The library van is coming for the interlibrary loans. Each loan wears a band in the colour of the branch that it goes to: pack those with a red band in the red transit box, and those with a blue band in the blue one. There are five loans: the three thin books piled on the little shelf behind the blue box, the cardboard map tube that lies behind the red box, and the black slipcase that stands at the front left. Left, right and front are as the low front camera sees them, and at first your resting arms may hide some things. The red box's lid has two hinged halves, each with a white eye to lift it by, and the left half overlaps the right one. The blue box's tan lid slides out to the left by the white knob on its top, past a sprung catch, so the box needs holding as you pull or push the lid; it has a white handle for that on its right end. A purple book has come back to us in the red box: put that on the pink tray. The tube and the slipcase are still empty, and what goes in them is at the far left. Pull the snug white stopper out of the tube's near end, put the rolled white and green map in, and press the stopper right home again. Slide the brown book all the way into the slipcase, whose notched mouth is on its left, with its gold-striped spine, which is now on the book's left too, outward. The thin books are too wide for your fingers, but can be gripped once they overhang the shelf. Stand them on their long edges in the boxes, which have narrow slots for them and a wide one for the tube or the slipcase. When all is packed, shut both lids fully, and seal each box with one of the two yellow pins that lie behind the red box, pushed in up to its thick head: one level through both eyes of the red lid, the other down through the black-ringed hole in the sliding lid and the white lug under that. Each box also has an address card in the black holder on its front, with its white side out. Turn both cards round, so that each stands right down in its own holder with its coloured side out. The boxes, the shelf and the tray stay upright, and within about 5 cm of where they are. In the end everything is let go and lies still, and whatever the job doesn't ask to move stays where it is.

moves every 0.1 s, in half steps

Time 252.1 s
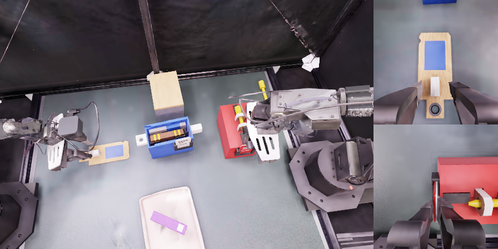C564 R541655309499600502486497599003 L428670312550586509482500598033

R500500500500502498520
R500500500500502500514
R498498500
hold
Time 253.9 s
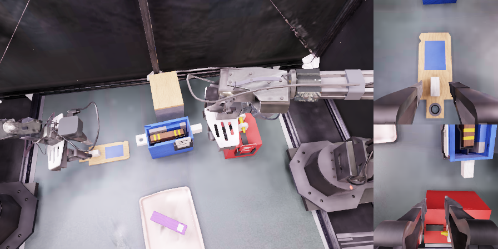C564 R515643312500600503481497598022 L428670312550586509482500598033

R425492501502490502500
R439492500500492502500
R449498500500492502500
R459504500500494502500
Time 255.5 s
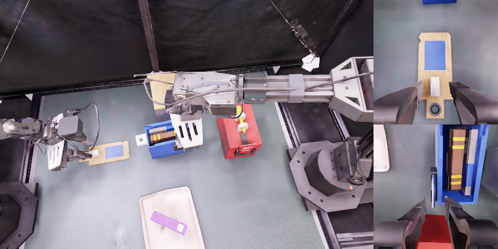C564 R497647313500600504476496597022 L428670312550586509482500598033

R497492495
R497492496
R498492498
R500494500
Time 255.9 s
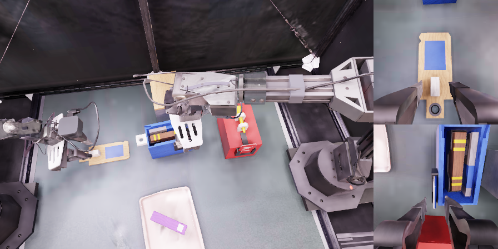C564 R497646313499600504475496597022 L428670312550586509482500598033

R500496500
hold
hold
hold
hold
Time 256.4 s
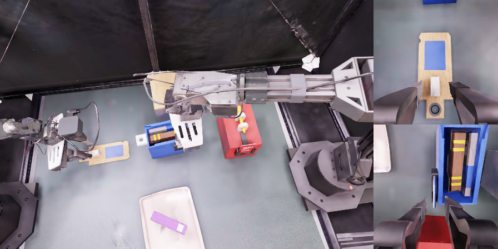C564 R497646313499600504475496597022 L428670312550586509482500598033

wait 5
R500514500
R500524500
R502530500
R504526499
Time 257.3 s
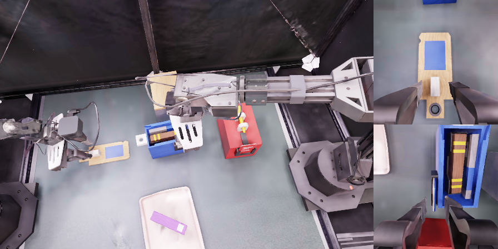C564 R496648313497600504475495597022 L428670312550586509482500598033

R504524499
R504526501
R504528499
R502532500
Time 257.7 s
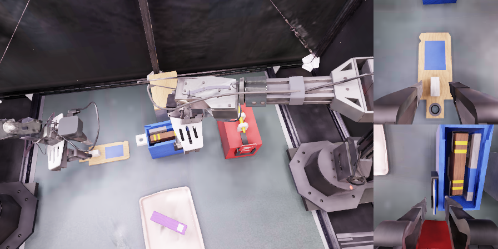C564 R496650313497600504475495597022 L428670312550586509482500598033

R502532502
R502528500
R504520499
R504516499
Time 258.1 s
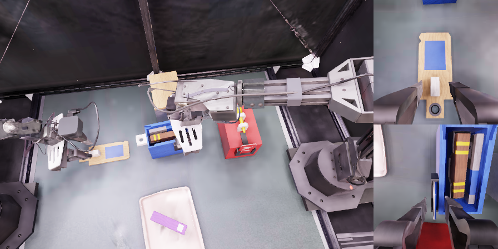C564 R496652313497600504475495597022 L428670312550586509482500598033

R504514501
R504516501
R504516501
R504510501
R502506500
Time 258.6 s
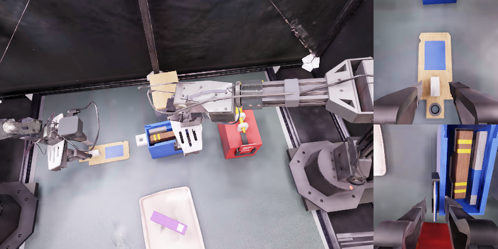C564 R496653313498600504474496597022 L428670312550586509482500598033

hold
hold
R500502502500500500478
R500500500500500500478
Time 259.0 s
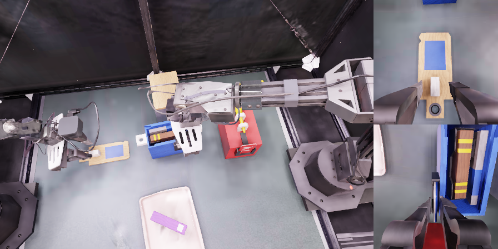C564 R497654313499600504475496597010 L428670312550586509482500598033

R500498500500500500491
hold
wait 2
R500482502
R500466502
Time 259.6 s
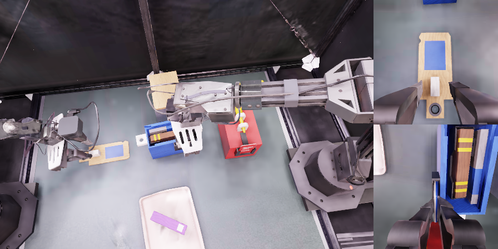C564 R497654313499600504475496597003 L428670312550586509482500598033

R498452500
R498442500
R498436500
R496432499
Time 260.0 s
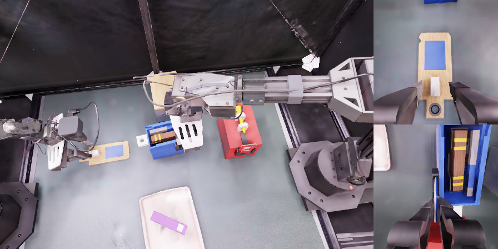C564 R497646313501600504475497597003 L428670312550586509482500598033

R494448499
R496468501
R496480499500452502498
R494482499500408502498
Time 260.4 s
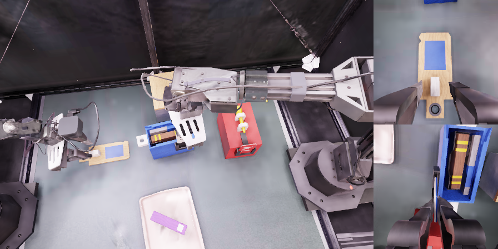C564 R497643313501600504466497594003 L428670312550586509482500598033

R494484501500386500498
R494484501500384500498
R495484503500382500498
R495488505500382500498
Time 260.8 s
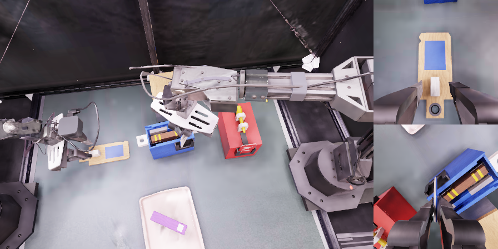C564 R498642312501600504410499543003 L428670312550586509482500598033

R493490505500384500498
R493490505502384500498
R491490504502382500498
R491492506502382498498
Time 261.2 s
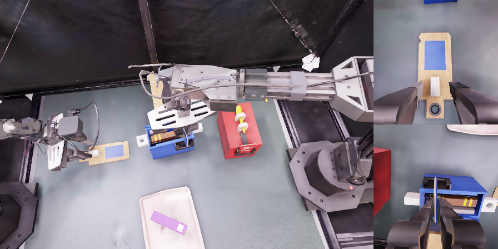C564 R498642312500600503406501467003 L428670312550586509482500598033

R491494506502384498498
R493492504500382498498
R490492502500382498498
R490492502500382500498
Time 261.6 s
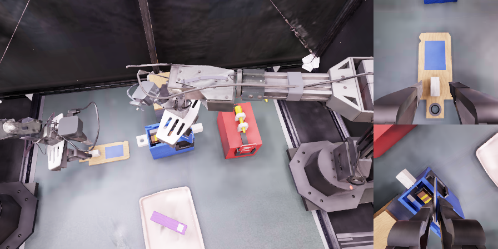C564 R499642313501600503465504406003 L428670312550586509482500598033

R490492500500382500498
R491492498500382500498
R491492496500426500498
R491492494500470502498
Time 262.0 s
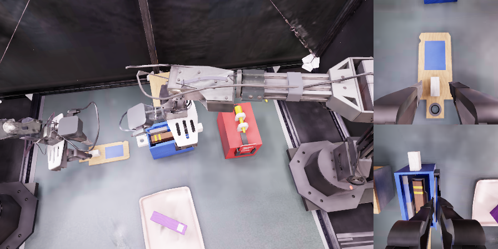C564 R499642313501600504523503403003 L428670312550586509482500598033

R491492496499494504498
R491492496
R491492496
R491492496
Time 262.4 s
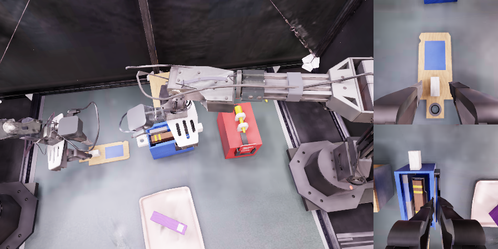C564 R499642313501600504525503403003 L428670312550586509482500598033

R491492498
R493494497
R496496499
R498496498
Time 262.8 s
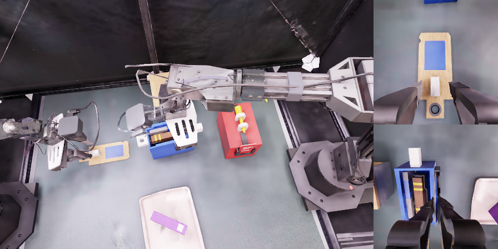C564 R498641313500600503525503403003 L428670312550586509482500598033

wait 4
R502506500
R502512498498498498498
R502512500
R506518501
R507524503497500496498
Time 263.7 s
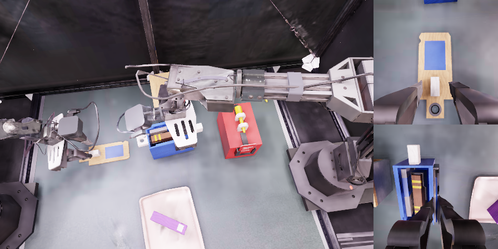C564 R497642312498600502526503404003 L428670312550586509482500598033

R509526502497500495498
R507520503
R507518507
R507514507
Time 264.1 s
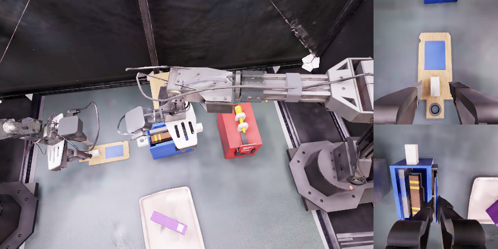C564 R497643312499600501527502404003 L428670312550586509482500598033

R507514507
R507514507
R505510507
R503506505
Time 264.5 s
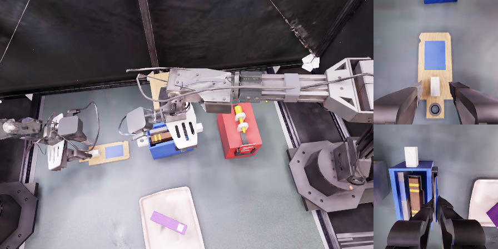C564 R498644312500600501527501404003 L428670312550586509482500598033

R500502502
hold
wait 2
R500510500 L502522502
R500518500 L503538504
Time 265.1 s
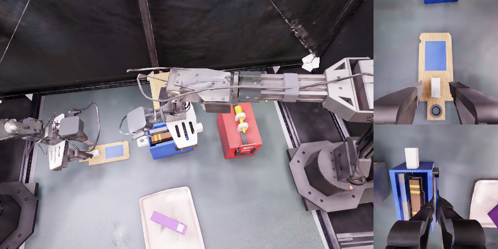C564 R498645313501600501526501404003 L429671313551586509483499599033

R500518500 L500542502
R500522500 L498538498
R500524500 L498534498
R500524500 L497530496
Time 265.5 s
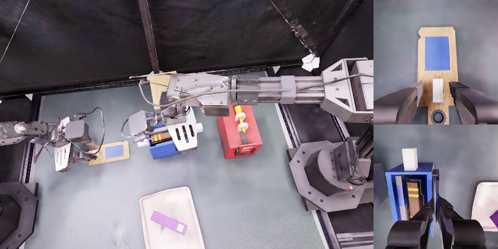C564 R498649313501600501526501404003 L429677314551586509483499599033

R500518500 L497522496
R500514500498500500498 L497514495
R500516500 L497508495
R500518498 L496506493
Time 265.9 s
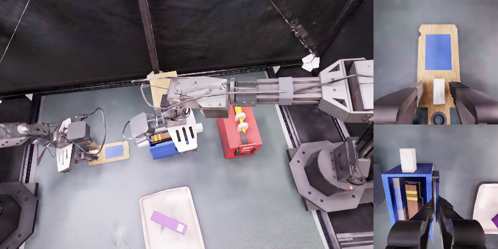C564 R498651313501600501526500404003 L429679314551586510482499598033

R500516498 L495504493
R500516500 L497504495
R502510500 L497502495
R500504500 L497502496
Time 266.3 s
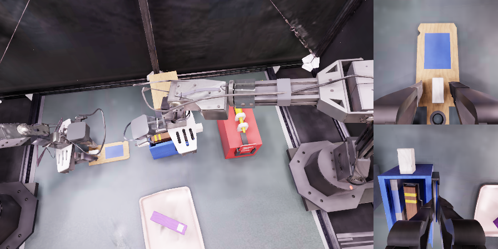C564 R498654313501600500526500404003 L429679313551586509482500598033

R500502498 L497502496
hold
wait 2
R500502500498500500520
R500502500498500500520
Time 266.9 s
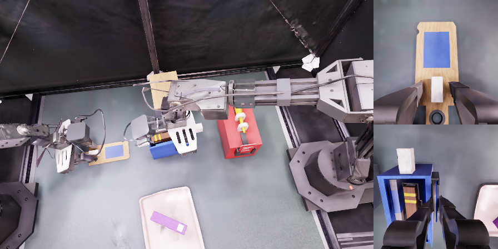C564 R498654313501600500526500404008 L429680313551586509482500598033

R500500500500500500514
hold
hold
hold
hold
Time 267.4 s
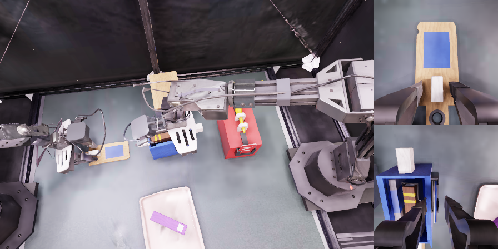C564 R498654313501600500527500404022 L429680313550586509482500598033

L500500500500498500474
L500500500500500500474
L502500500500500500486
L502500500498500500494
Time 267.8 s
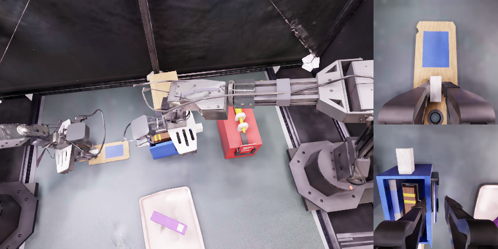C564 R498654313501600500527500404022 L428680313550586509482500598013

L502500500500500500494
L500500500500500500494
R502460502498500502500 L502472502
R503420504 L502444502
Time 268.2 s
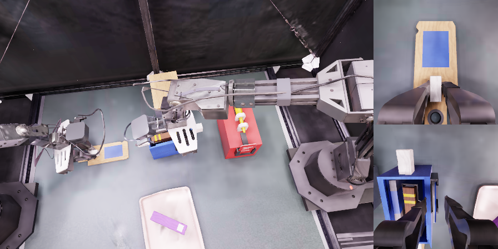C564 R499652313502600499527499404022 L428678312550586508481502598013

R507422515496500519500 L505422505
R514446528493498534500 L504414507506504499490
R517472535490498541500 L506412509506504499490
R522488537490500541500 L506412511506502499490
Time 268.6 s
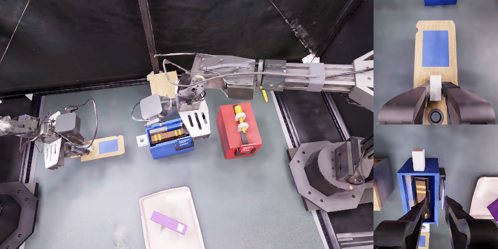C564 R501643318484599495528500404022 L428665312550586508481502598013

R523496532489500539500 L506412509
R520496531489500539500 L506412509
R520508531487500539514 L521418504502502502490
R521516533487500539514 L533426502503498504490
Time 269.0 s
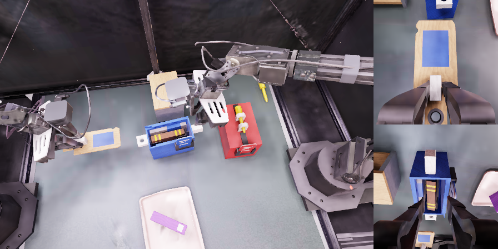C564 R505644324461591488530500405031 L428652312548587508480502598013

R514542522491502526508 L548452497502498508490
R506556509494504513500 L551472498502498508490
R499558496497502507500 L547488499502498508490
R499554496 L539492502503498505490
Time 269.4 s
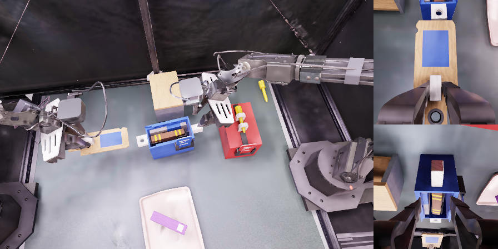C564 R506651326452587487528501404036 L435649310542590508478502597013

R502540498 L527490505
R502524498 L529488504502498502490
R502514498 L531490504501496504490
R502512498 L533492502
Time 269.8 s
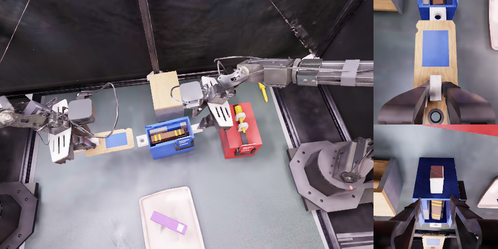C564 R506654326451586487528501404036 L438649310539592508476502597013

R502512498 L531492502502498502490
R502510498 L529490504502498502490
R502508500 L527490503
L527490503502498502490
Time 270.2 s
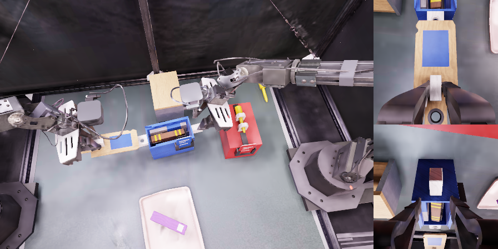C564 R506655326452587486528501404036 L441650310537593508475501597013

L525490503
L519490502
L515488505
L513486506
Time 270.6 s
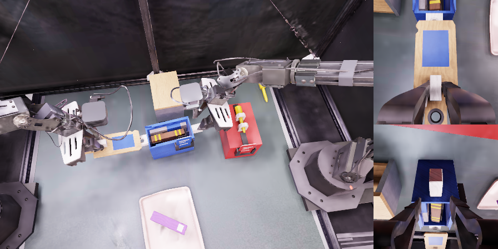C564 R506655326452587486528500404036 L443650309535593508474501597014

L513486506
L511488506
L509490502
L507494503
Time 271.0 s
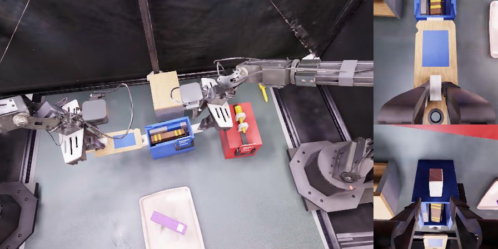C564 R506655326452587486528500404036 L444649310536593509474501597014

L504496501
hold
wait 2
R500518498 L509506502
R500534498 L517510505502500502490
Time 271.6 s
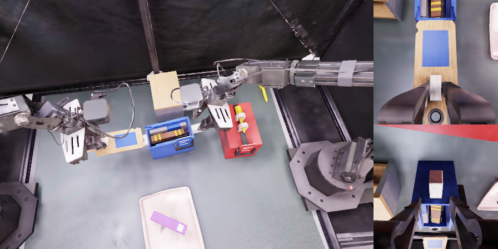C564 R506657326452587486528501404036 L445649310536593510474500597014

R500540500 L517514505
R500536498 L517512503
R500530500 L513512504
R500526498 L511510502
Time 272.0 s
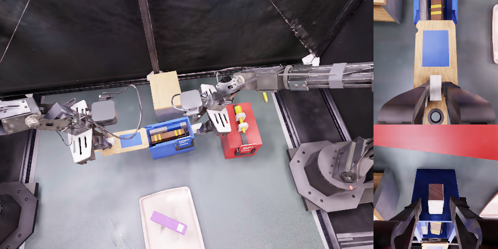C564 R506662326452587487528501404036 L448651311536593510474499597014

R500522498 L508508500
R500514500 L504506501500500502490
R500508498 L507508503
R502504500 L509510502
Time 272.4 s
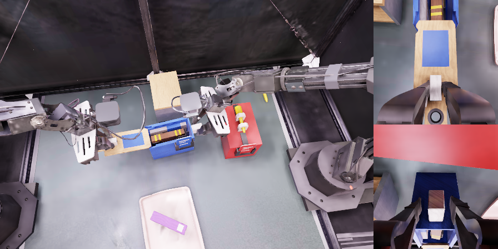C564 R506665326452587487528501404036 L449653311535593510474499597014

L510514500
L506510501
L502508500
L499506496
